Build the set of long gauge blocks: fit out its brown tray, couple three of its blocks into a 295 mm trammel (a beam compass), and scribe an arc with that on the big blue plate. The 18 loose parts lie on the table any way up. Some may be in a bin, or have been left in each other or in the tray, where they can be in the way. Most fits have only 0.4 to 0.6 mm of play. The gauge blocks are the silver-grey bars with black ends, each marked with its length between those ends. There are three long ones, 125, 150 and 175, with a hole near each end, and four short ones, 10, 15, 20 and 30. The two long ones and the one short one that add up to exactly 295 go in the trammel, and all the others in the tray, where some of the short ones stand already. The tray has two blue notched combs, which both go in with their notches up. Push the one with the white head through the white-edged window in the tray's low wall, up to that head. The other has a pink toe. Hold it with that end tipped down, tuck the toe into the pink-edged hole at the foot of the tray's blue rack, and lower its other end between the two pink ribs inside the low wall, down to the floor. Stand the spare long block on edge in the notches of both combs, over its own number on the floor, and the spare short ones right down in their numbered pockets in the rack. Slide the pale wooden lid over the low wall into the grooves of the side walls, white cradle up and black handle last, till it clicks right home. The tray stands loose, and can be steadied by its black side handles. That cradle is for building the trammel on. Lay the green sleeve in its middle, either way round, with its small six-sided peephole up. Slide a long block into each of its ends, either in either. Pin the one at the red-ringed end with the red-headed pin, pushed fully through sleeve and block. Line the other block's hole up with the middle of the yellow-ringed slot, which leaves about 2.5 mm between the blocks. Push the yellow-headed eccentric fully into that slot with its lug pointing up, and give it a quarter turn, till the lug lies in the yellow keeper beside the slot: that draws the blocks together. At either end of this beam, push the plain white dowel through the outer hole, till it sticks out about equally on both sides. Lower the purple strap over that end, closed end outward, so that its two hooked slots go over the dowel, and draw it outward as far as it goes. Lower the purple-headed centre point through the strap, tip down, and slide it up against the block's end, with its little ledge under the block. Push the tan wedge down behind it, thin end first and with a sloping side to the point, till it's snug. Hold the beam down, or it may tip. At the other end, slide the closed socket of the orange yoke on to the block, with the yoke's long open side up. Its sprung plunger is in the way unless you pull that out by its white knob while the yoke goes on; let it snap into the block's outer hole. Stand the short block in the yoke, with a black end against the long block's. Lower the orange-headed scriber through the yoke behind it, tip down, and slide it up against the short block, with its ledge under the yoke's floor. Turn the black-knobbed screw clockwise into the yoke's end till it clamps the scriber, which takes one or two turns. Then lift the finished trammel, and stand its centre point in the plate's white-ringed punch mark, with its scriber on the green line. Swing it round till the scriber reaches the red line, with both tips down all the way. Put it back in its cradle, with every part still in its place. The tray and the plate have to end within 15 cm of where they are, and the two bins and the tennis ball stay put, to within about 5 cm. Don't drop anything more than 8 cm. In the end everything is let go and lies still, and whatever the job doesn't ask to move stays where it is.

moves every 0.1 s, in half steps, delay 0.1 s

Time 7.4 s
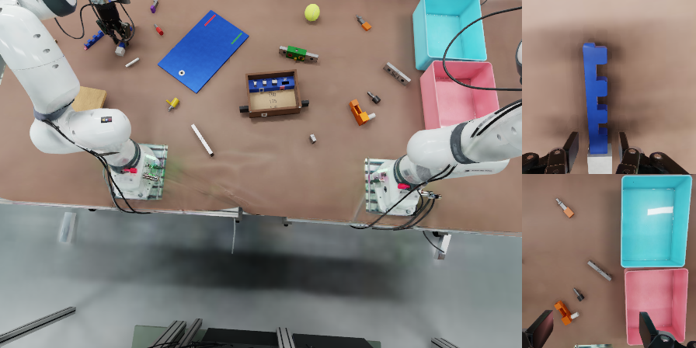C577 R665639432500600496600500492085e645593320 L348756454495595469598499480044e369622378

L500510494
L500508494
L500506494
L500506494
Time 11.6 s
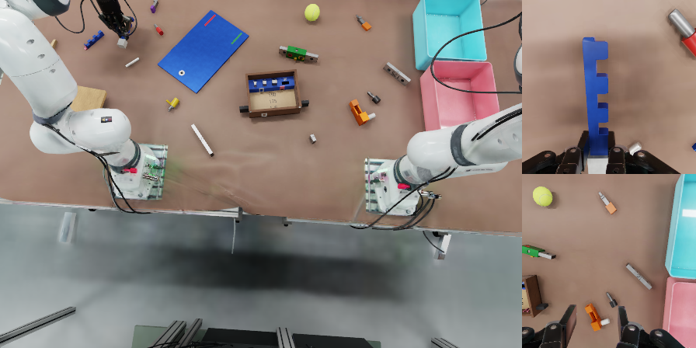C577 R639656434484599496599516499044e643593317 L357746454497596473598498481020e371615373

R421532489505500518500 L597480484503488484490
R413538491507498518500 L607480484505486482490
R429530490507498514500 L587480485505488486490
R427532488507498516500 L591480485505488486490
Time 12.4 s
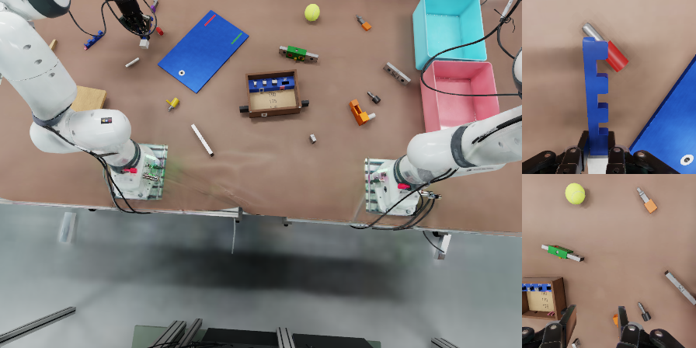C577 R618669434471596498596529501044e641592316 L381744452510596476598487487020e375612369

R425530490507494516500 L595480486503488484490
R415534493507494520500 L605478486503486482490
R431528492507494516500 L587480487503488486490
R430530494507496516500 L587480487503488486490
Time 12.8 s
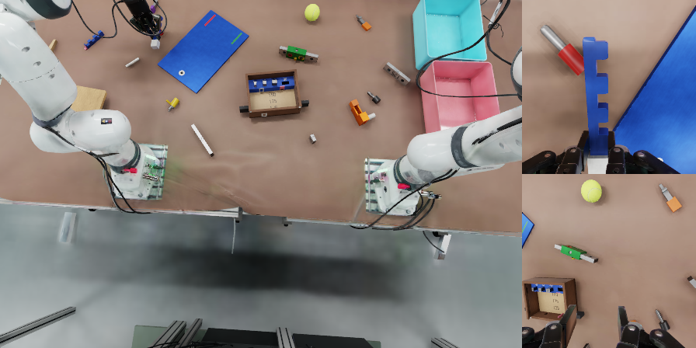C577 R607674434465593499593535504044e640592316 L393743451516596477598482491020e377610368

R426534498507496518500 L593478486503486484490
R416540499507494520500 L603476486503486482490
R432534500507494516500 L583478487503488486490
R430538502507494516500 L587478487503488486490
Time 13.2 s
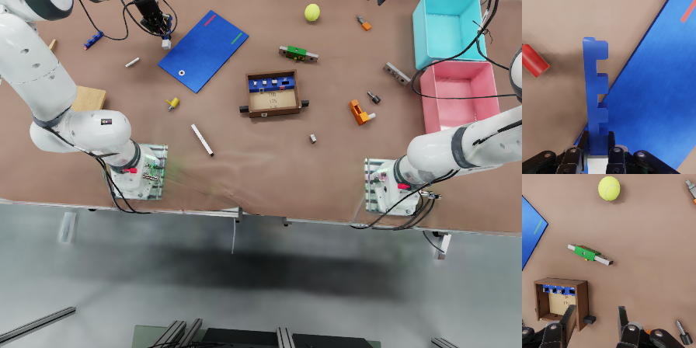C577 R597680433458591500591542506044e639592316 L406742450522595479597477494020e379610367

R424538505507496516500 L591478487503488484490
R414542507507496520500 L601476486503486482490
R430534506507496516500 L583478487501488486490
R428538504507496516500 L585478487501488486490
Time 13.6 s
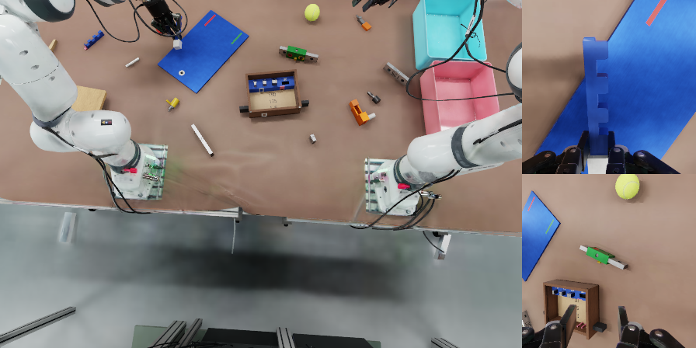C577 R587686433452588501588547509044e638593318 L418741449528594481596471497020e381609366

R426540506507496516500 L589476489501488484490
R416542505507496520500 L601476488501486482490
R430534506507496516500 L581478489501488486490
R430538506507496516500 L585480489501488486490
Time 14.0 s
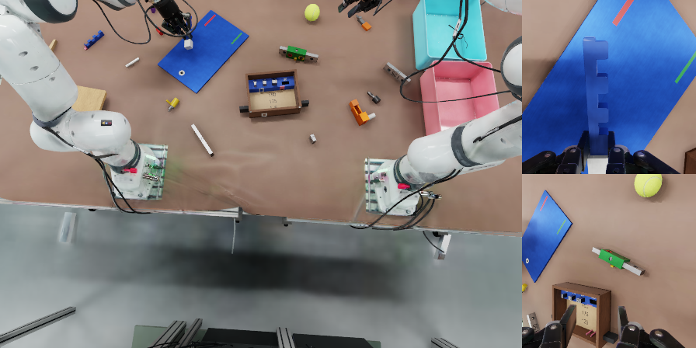C577 R577692433446584501584553511044e637594321 L430740449534592482594466500020e383609366

R426538506507496516500 L590478491501486484490
R416542507507496518500 L600478490501486482490
R430536506507496514500 L582480491501488486490
R428538506507496514500 L584482491499488486490
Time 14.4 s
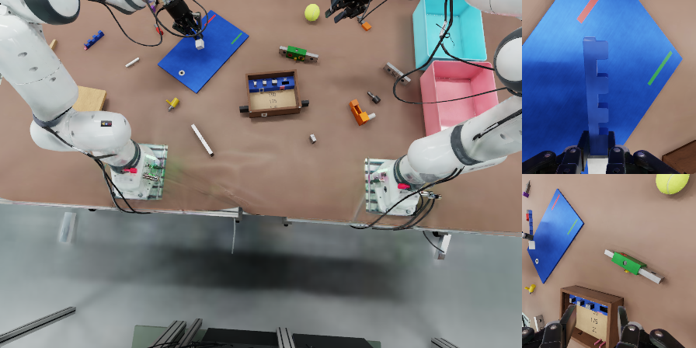C577 R567698433441581502580558514044e635595325 L441738448539591484592460503020e385609366

R424540509507496516500 L590482493499488484490
R416542509509496519500 L600482492499486482490
R432534510507498516500 L584486495499488484490
R432536510507498514500 L588490495499488484490
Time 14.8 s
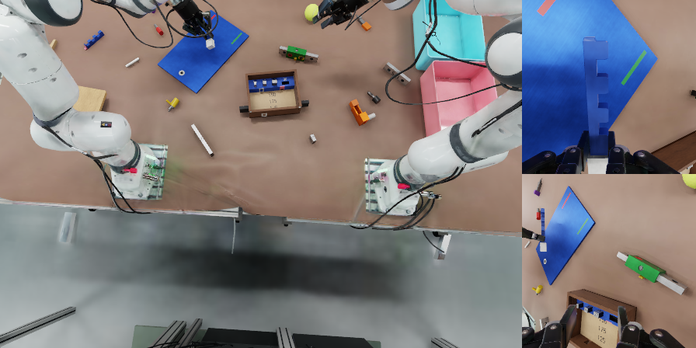C577 R557704432436576502576563517044e633597330 L453736446545588486589456505020e387609365

R431534512507498514500 L592492497497488484490
R419534517509498515500 L602492498497486482490
R431526518507498512500 L586492499497488484490
R433530520507500512500 L592490503497488482490
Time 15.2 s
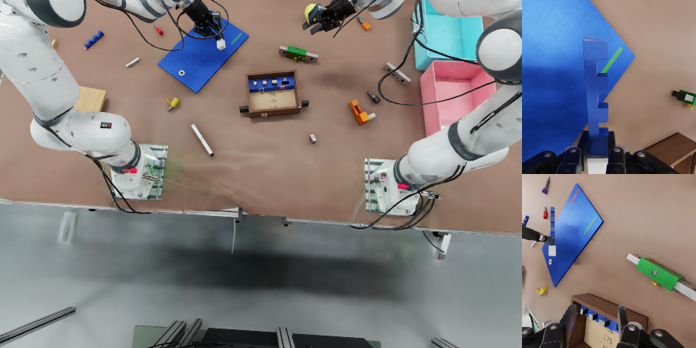C577 R548710431432573502572567519044e630599335 L464735445549586488587451508020e389609366

R433532522507500512500 L597488506497488482490
R429534522507500512500 L609486508497486480490
R441528520505500510500 L593488510497488482490
R441528520504500508500 L597488510497488482490
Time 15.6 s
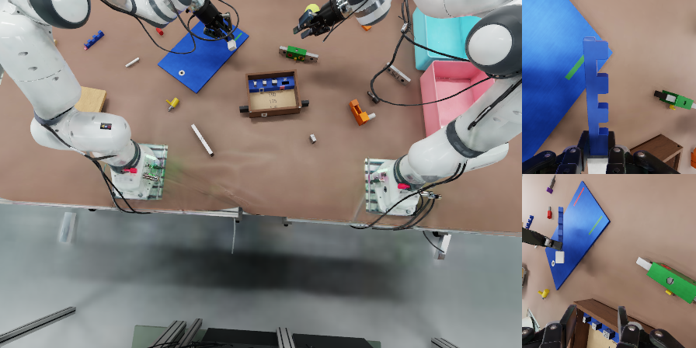C577 R540715432429571503570569520044e628602340 L475734443554583490584447511020e392610367

R443528521504500506500 L601488510497488480490
R439530522506502506500 L611486511497488478490
R449524519504502506500 L593488510497490482490
R461514518504502506500 L597488510497490482490
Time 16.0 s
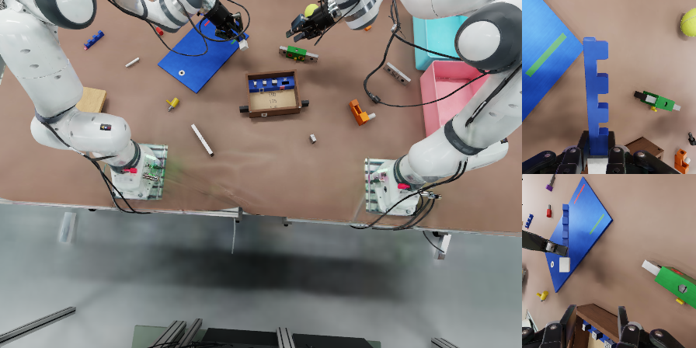C577 R534721432429570502569570521044e626606345 L487733442559580491580442513020e394612369

R475504518504502506500 L601488512495488480490
R483494519504502506500 L607486512495486480490
R485490517504502506500 L595488512495488482490
R487490515504502504500 L587490511495490482490
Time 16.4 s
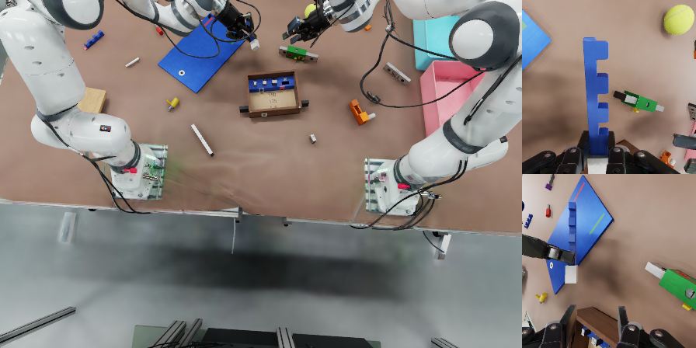C577 R532723433428569503568570521044e624607347 L499732441564576493576437515020e397615371

R489494513 L577490513495490484490
R490500507 L569490514495490484490
R494502502 L563490514495490486490
R496504500 L557490513495490486490
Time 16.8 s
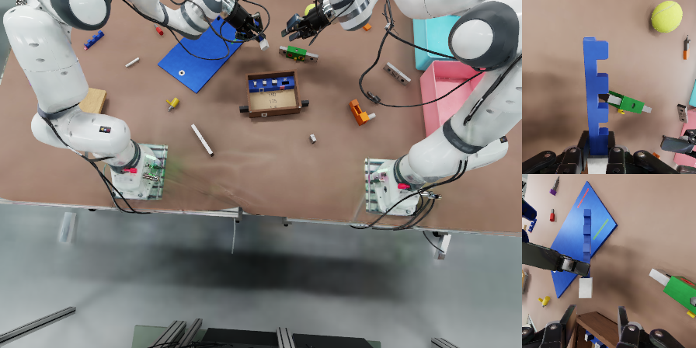C577 R530721434427568504567571521044e624608347 L508732441567574494573434517020e400618373

L551490511495492488490
L545492511495492488490
L543492511495492488490
L541492512495492488490
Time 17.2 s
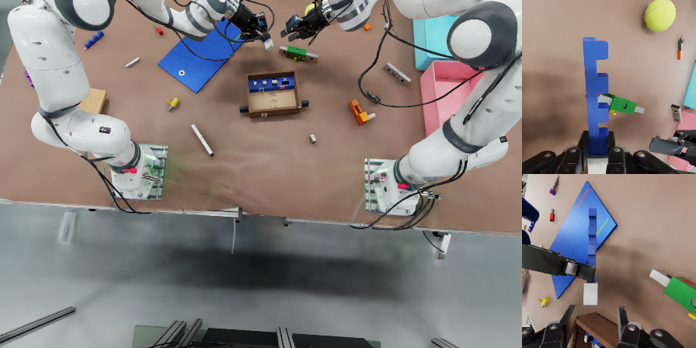C577 R530722435427568504567571521044e624608348 L512731441569572494572433518020e401620374

L543492511495492490490
L537492512497492490490
L533492512497494490490
L527494510496494492490
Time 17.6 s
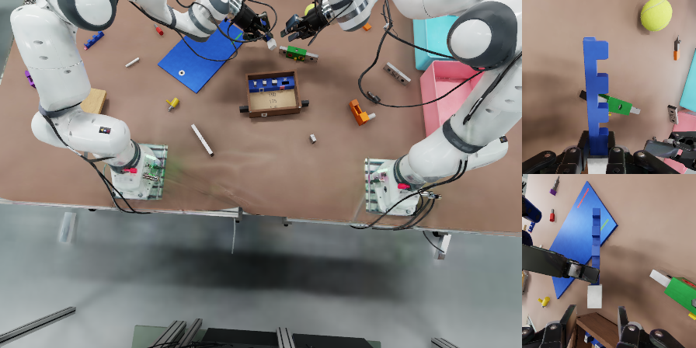C577 R530722435427568504567571521044e624608348 L515731441570571495570432518020e402621374

L523494511496494492490
L521494511496494492490
L521494511496494492490
L519496509498496494490
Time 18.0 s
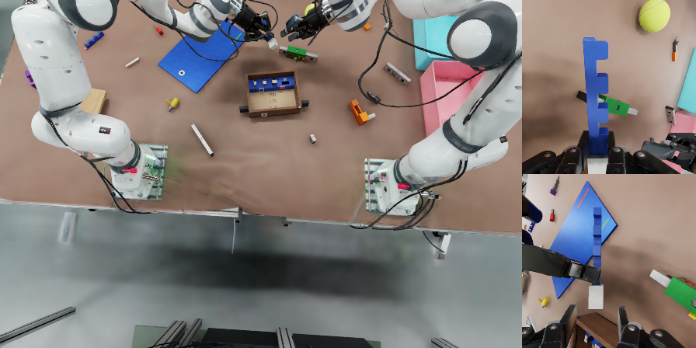C577 R530722435427568504567571521044e624608348 L516730442571570495569431520020e402621375

L512498505
L506500504
hold
L496502502
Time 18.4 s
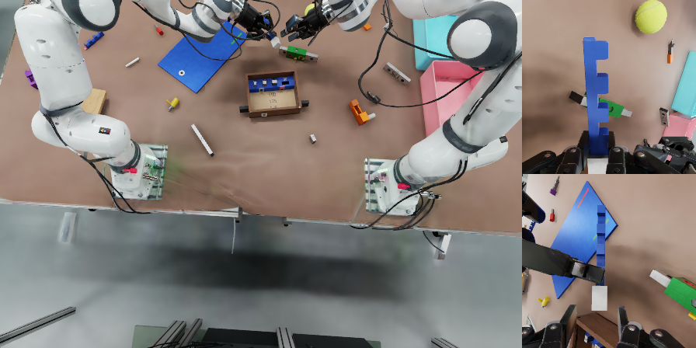C577 R530722435427568504567571521044e624608348 L518730442573568495567430523020e403622375

L496500500
L496500500
hold
hold
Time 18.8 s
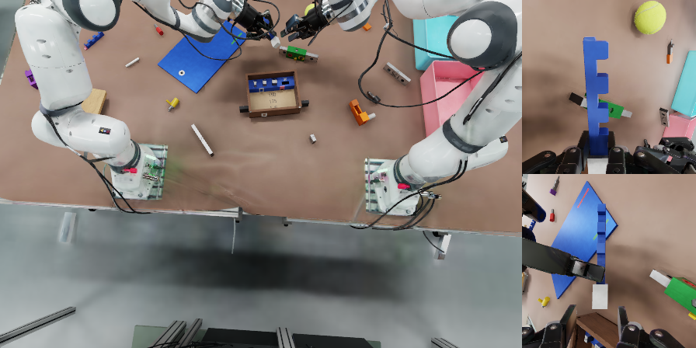C577 R530722435427568504567571521044e624608348 L518730443573568496567429522020e403622376

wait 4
R488512501
R476524503
R466536504
R458544506
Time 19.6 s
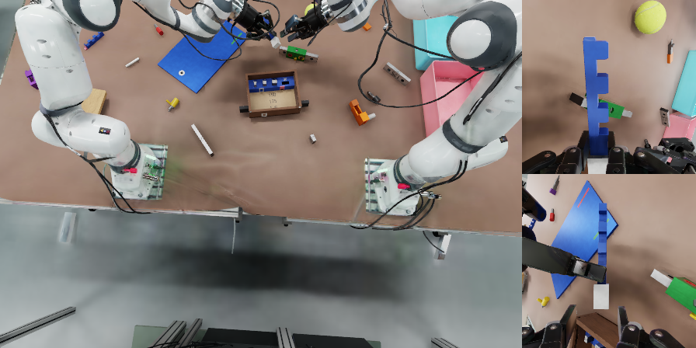C577 R529722434427569504568570522044e623608348 L518730443573568496567429521020e403622376

R465540510
R465536514
R469532518
R471528518
